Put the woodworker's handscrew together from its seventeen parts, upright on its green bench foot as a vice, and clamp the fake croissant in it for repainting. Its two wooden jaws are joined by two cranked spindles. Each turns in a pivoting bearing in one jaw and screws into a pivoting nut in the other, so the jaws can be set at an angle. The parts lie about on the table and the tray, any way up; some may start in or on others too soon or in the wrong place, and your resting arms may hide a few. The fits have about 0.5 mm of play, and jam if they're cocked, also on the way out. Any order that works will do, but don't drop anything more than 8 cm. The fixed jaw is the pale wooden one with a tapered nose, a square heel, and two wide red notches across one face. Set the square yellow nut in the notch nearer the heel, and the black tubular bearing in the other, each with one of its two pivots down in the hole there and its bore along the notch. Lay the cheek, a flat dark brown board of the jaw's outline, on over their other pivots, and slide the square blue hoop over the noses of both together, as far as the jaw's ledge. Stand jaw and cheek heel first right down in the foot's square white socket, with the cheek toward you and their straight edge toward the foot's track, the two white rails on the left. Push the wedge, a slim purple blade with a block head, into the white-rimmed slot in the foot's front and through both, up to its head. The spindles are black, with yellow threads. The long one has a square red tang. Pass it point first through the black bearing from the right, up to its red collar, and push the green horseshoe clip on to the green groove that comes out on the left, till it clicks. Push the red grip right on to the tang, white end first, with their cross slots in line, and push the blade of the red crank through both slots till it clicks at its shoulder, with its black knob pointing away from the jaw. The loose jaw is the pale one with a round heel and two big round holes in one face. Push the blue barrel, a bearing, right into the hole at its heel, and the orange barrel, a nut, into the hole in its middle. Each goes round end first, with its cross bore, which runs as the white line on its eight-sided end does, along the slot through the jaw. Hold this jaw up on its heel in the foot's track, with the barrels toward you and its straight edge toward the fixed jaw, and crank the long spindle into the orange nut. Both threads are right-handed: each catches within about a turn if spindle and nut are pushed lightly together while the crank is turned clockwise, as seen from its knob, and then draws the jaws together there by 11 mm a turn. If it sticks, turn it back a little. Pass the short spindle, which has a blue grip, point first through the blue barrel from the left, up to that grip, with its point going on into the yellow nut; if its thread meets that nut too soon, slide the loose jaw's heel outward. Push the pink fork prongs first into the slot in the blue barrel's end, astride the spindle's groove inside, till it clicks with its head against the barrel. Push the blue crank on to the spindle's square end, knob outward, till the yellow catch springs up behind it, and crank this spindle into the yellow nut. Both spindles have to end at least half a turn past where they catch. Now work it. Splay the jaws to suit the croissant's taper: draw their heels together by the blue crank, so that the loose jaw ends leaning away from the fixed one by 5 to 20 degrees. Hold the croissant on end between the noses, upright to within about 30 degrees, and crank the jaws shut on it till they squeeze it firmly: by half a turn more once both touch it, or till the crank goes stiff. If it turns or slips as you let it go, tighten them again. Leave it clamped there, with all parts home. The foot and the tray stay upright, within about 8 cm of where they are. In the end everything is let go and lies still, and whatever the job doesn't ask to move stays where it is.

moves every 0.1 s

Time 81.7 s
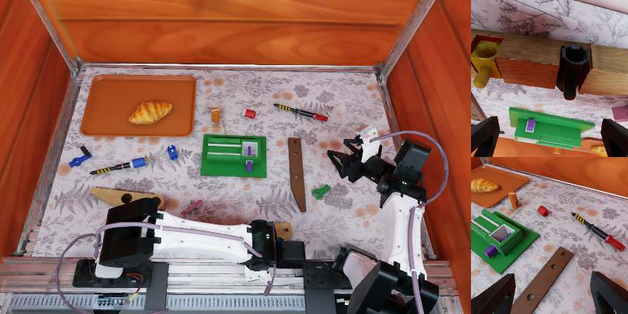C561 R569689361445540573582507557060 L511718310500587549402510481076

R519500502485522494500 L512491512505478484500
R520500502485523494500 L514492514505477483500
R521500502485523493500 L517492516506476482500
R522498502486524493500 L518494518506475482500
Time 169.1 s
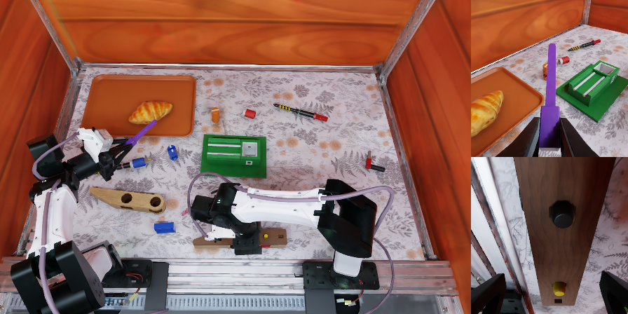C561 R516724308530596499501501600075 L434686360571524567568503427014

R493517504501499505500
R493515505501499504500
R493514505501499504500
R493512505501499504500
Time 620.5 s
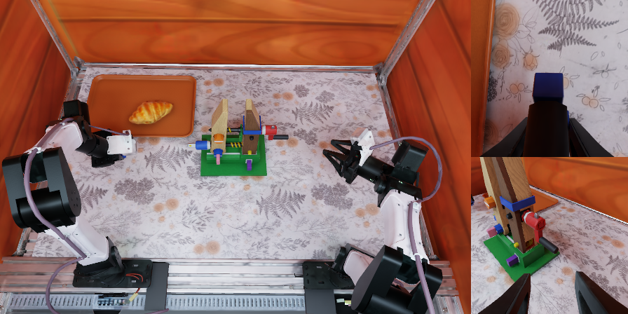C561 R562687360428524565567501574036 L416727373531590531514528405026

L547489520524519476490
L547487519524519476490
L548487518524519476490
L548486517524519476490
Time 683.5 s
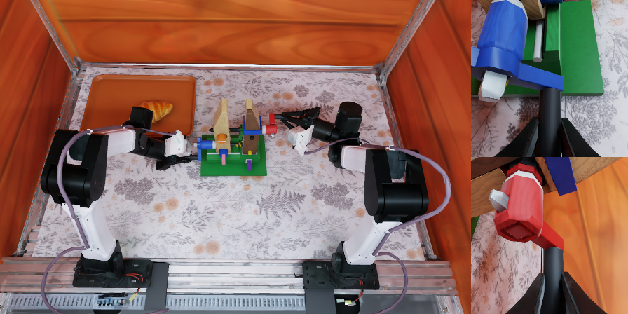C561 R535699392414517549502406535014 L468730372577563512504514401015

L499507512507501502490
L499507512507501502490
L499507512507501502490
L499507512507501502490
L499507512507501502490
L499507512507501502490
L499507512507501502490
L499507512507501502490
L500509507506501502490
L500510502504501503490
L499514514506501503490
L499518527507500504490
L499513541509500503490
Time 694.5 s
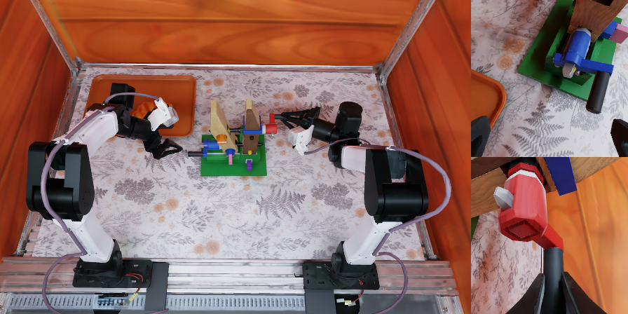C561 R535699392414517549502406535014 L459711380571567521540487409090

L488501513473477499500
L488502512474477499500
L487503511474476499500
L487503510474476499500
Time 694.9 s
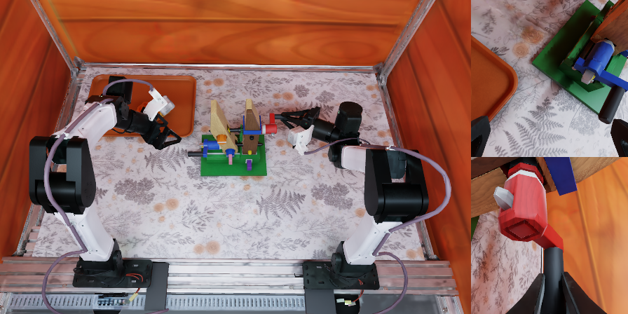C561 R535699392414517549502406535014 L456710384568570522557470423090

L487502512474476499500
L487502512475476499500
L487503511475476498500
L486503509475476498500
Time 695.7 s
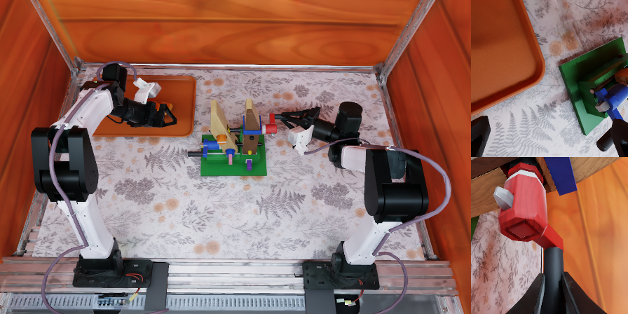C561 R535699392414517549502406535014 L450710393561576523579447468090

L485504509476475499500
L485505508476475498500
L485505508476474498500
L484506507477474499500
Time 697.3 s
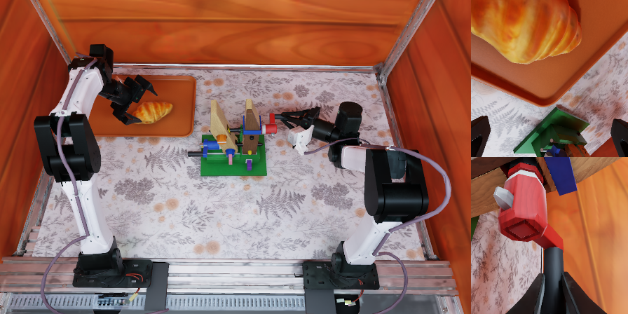C561 R535699392414517549502406535014 L435710406548585522554451568090

L482508500479472499500
L482509500479472499500
L482509500479472499500
L482510500479472499500
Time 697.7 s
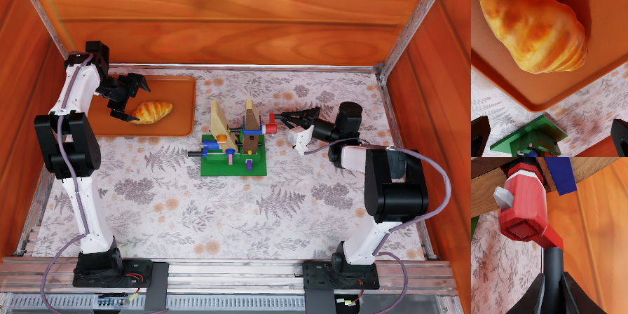C561 R535699392414517549502406535014 L430711409545587522532462587090

L482510498479472499500
L482509498479472499500
L482510497479471499500
L482510496480471499500
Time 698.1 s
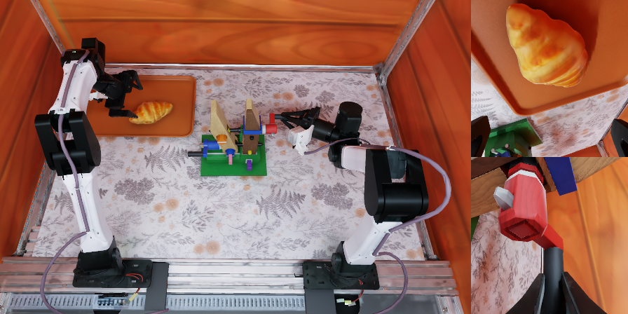C561 R535699392414517549502406535014 L426711411542588521512472595090

L482511494479471499500
L482511495480471499500
L481511496480471500500
L482512494480471500500
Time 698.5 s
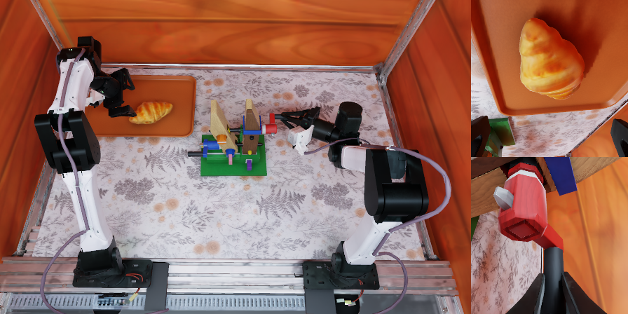C561 R535699392414517549502406535014 L422712413539590521484485597090

L483513493480472500500
L488518492482477500500
L492521492485482500500
L495522492487486500500
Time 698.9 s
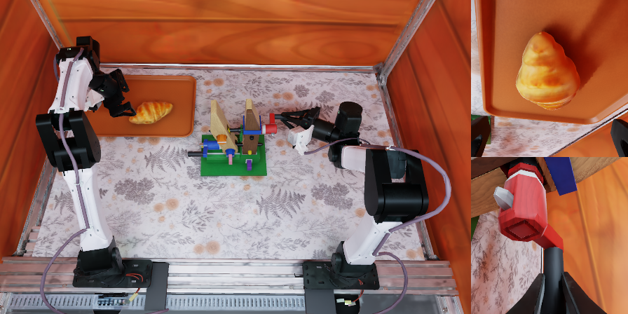C561 R535699392414517549502406535014 L419714414537591519466494594090

L496521493489489501500
L498523493490492501500
L499525494491495501500
L500526495492496501500
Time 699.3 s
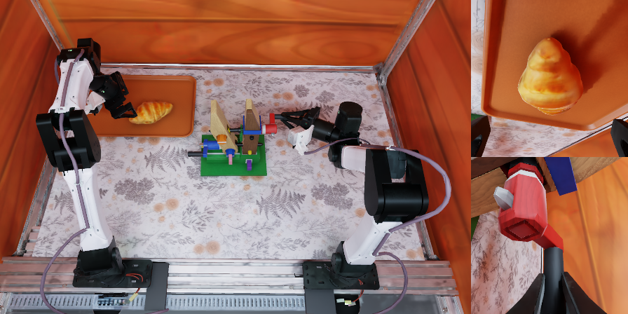C561 R535699392414517549502406535014 L419716413536592518461498592090

L500526497493497501500
L499522496494497502500
L499519496494497502500
L498516496494497502500
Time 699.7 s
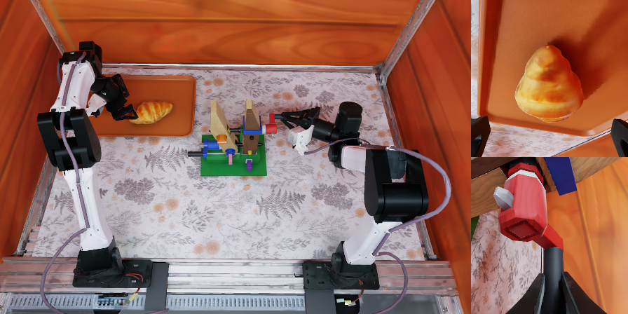C561 R535699392414517549502406535014 L419719413536592517460499591090

L498513496495497502500
L498513496495498502500
L498513496495498501500
L499512496495498501500
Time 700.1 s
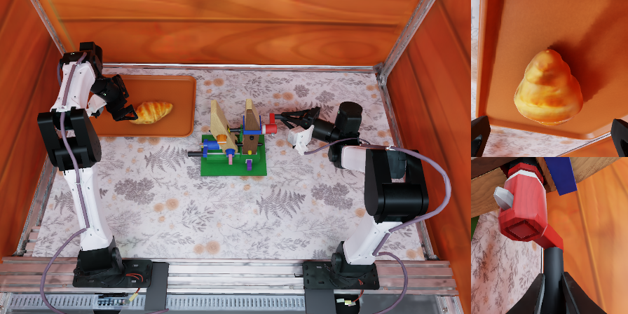C561 R535699392414517549502406535014 L418720413535592517459499591090

L500509497496498501500
L500504497
L501500498
L502499498
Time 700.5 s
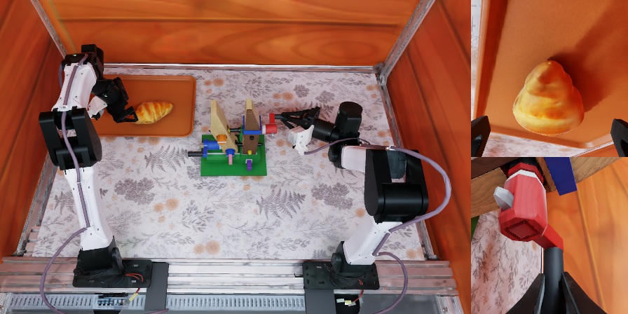C561 R535699392414517549502406535014 L418722413534593515457502590090

L502498498
L502498498
L502498498
L502498498
L501498498
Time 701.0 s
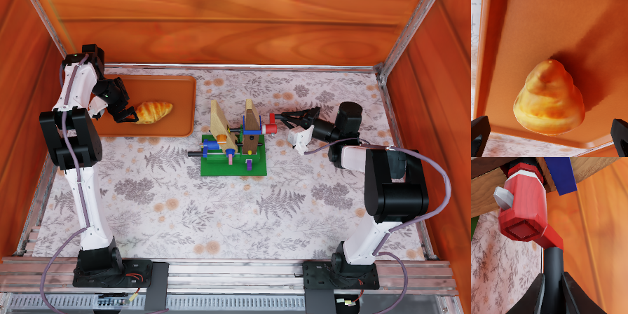C561 R535699392414517549502406535014 L418722413534593515457502590090

L501499498
L500499498
L500499498
L500499498
L500499498
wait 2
L500498500
L500497501
L500497501
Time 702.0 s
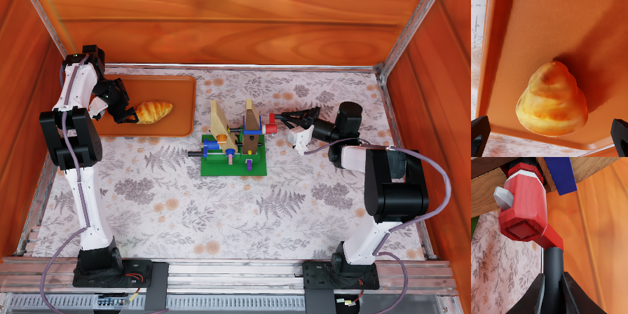C561 R535699392414517549502406535014 L418723412534593513457503590090

L503502502501501500500
L505507505502502500500
L508514506502502500500
L509518509503502501500
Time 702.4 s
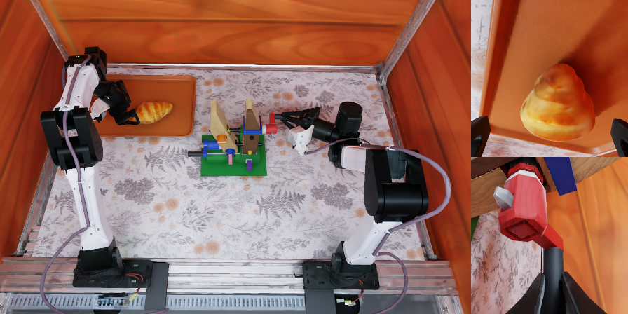C561 R535699392414517549502406535014 L419724411535593512458504590090

L508517512504502501500
L506516514505501501500
L503516514505500501500
L502518512504500500500
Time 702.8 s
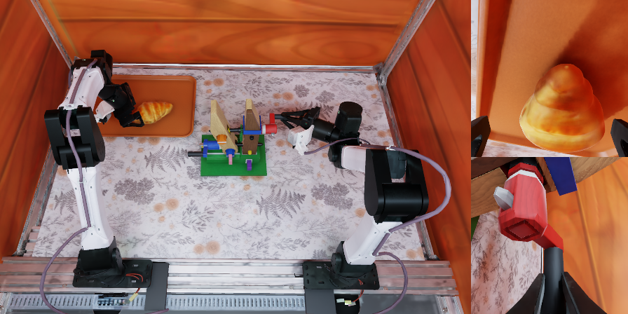C561 R535699392414517549502406535014 L422727411535593512460504591090

L502517513504500500500
L502514513504500500500
L503516512503500501500
L504519510
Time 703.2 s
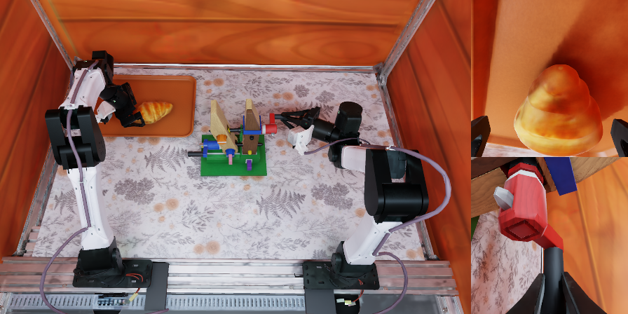C561 R535699392414517549502406535014 L423729412535593513460502592090

L503519509
L502519509
L500517508
L499515508
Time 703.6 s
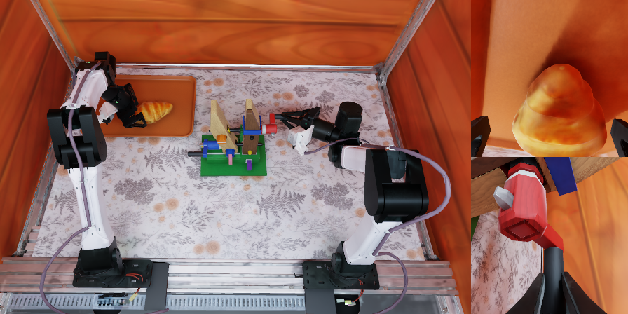C561 R535699392414517549502406535014 L424730413535593513460502592090

L499514508
L499513508
L499512507
L500507505
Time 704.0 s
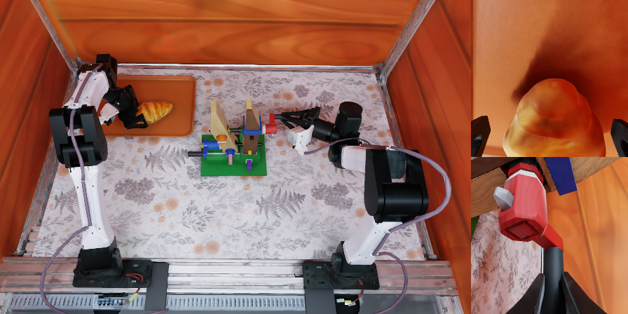C561 R535699392414517549502406535014 L423733414534593514460501592090

L500501503
L500499502
hold
hold
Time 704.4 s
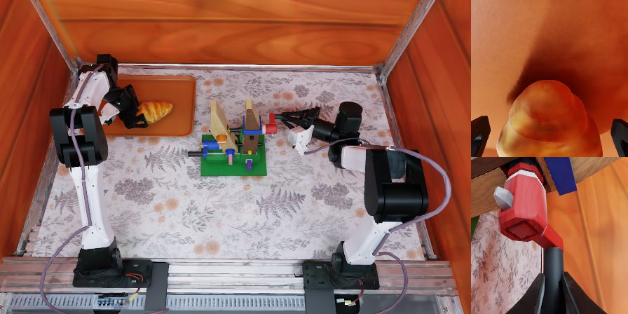C561 R535699392414517549502406535014 L423734415534593515460500592090

hold
L500499499500500499495
L500499499500500499495
L500499499500500499491
L500499499500500500491
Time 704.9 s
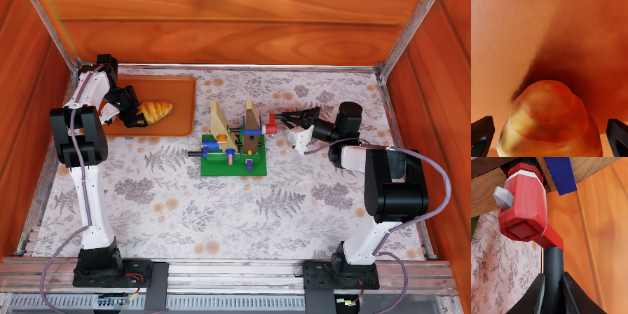C561 R535699392414517549502406535014 L423734415534593515460500591084

L500499499500500500491
L499499500500500500491
L499498500500500500491
L499498501500500500491
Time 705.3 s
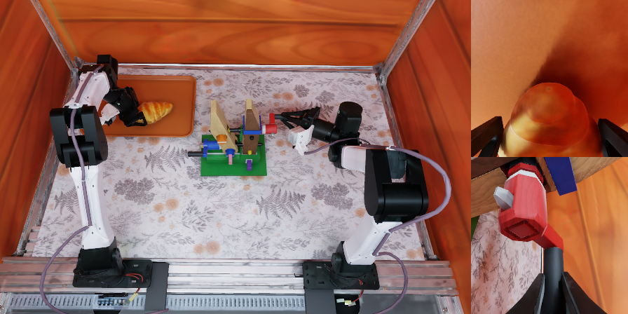C561 R535699392414517549502406535014 L423734414534593514460501591068

L499498501500500500491
L499498501500500500491
L500498501500500500491
L499498501500500500491
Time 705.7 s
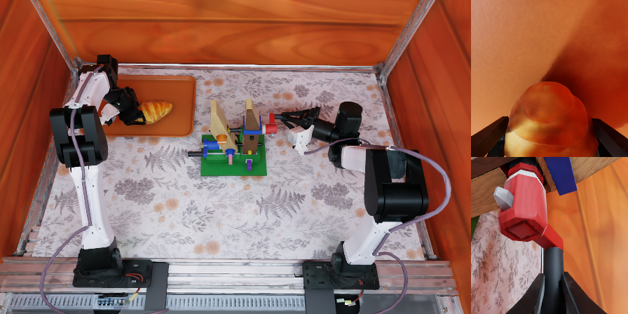C561 R535699392414517549502406535014 L423734414534593514460501591060

L499498501500500500491
L499498500500500500495
L499499499500500500495
L500501498499500500495
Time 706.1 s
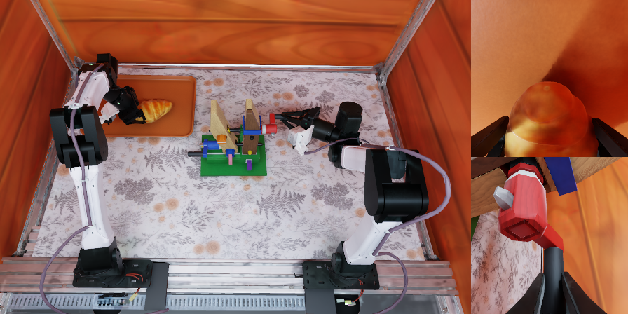C561 R535699392414517549502406535014 L423733415534593515460500591060

L500501498499500500506
L500501498
hold
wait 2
L500496499
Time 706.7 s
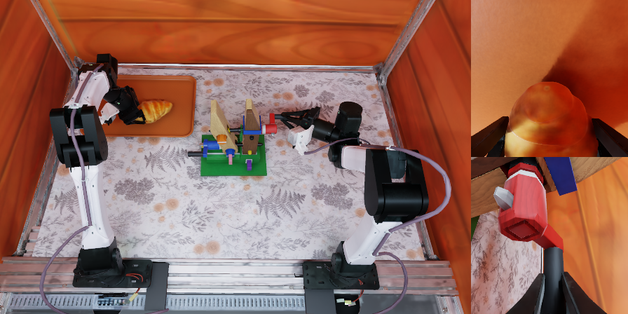C561 R535699392414517549502406535014 L423733415534593515460500591060

L500491499
L500479500
L501468501
L503462498503502501500
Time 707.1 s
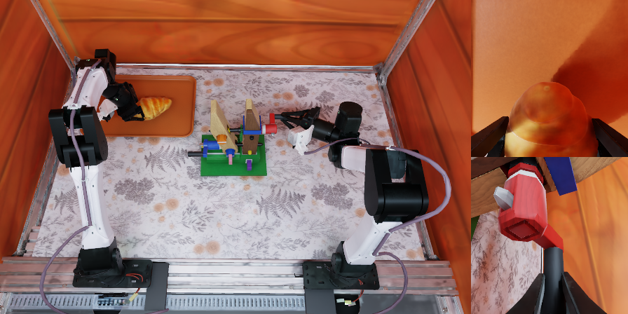C561 R535699392414517549502406535014 L423728416534593515460500592060

L505461493505505502500
L509461487509510503500
L514452487515514505500
L518447488521518506500
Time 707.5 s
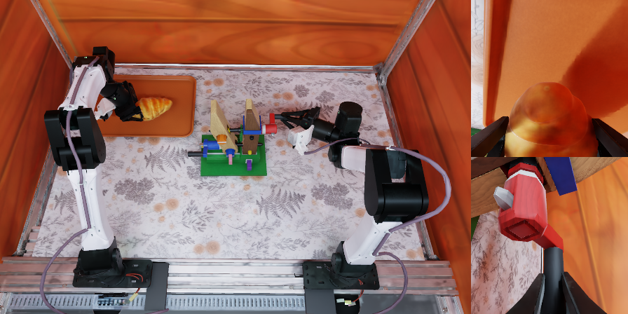C561 R535699392414517549502406535014 L425722410534593514466499594060

L519448495526520507500
L518452499528521508500
L516455501529521508500
L515456502529522508500
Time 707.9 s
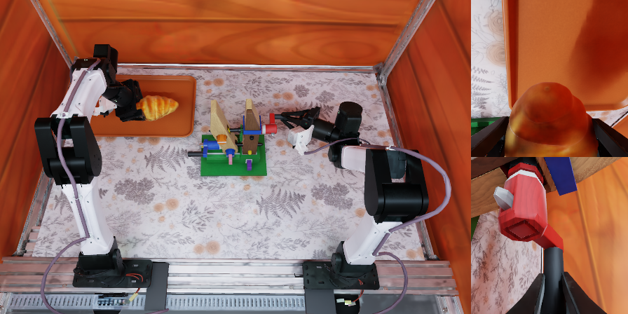C561 R535699392414517549502406535014 L431711404532592523484481597060

L516454502530522508500
L516452502530522508500
L517452501531522508500
L518452501531522508500
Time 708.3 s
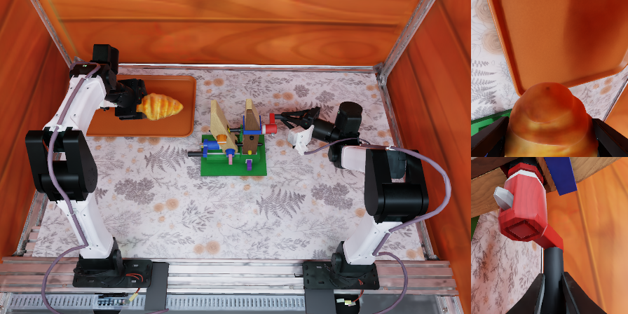C561 R535699392414517549502406535014 L435702401533588534504463593060

L518452500531522508500
L519451500531522508500
L519450500531522508500
L520450499531522507500
